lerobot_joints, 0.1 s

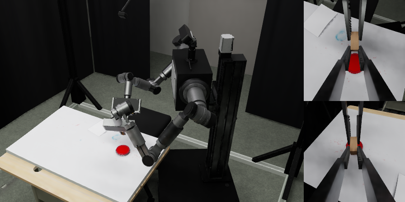R joints 140 -109 -111 -74 40 92 -38, 454 130 112, 10 73 -68, 99 -15 -1, 14. L joints -124 -86 116 -115 -58 118 35, 458 163 107, -7 -54 -84, -99 13 0, 14. Torso joints 487. Base. Head 0 45. Camera 343 1574 1286, -3 -82 -56, -100 3 0
{"right_j1.pos": 140.4, "right_j2.pos": -109.4, "right_j3.pos": -110.9, "right_j4.pos": -73.6, "right_j5.pos": 40.4, "right_j6.pos": 91.6, "right_j7.pos": -37.7, "right_grip.pos": 15, "left_j1.pos": -124.0, "left_j2.pos": -86.1, "left_j3.pos": 115.9, "left_j4.pos": -114.8, "left_j5.pos": -58.0, "left_j6.pos": 117.5, "left_j7.pos": 35.4, "left_grip.pos": 16, "t1.pos": 487.2, "forward.pos": 0.0, "left.pos": 0.0, "turn_left.pos": 0.0, "pan.pos": 0.0, "tilt.pos": 45.0}

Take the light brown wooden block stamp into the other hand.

{"right_j1.pos": 140.4, "right_j2.pos": -109.4, "right_j3.pos": -110.9, "right_j4.pos": -73.6, "right_j5.pos": 40.3, "right_j6.pos": 91.5, "right_j7.pos": -37.7, "right_grip.pos": 11, "left_j1.pos": -124.0, "left_j2.pos": -86.1, "left_j3.pos": 115.9, "left_j4.pos": -114.8, "left_j5.pos": -58.3, "left_j6.pos": 117.6, "left_j7.pos": 35.4, "left_grip.pos": 38, "t1.pos": 487.2, "forward.pos": 0.0, "left.pos": 0.0, "turn_left.pos": 0.0, "pan.pos": 0.0, "tilt.pos": 44.9}
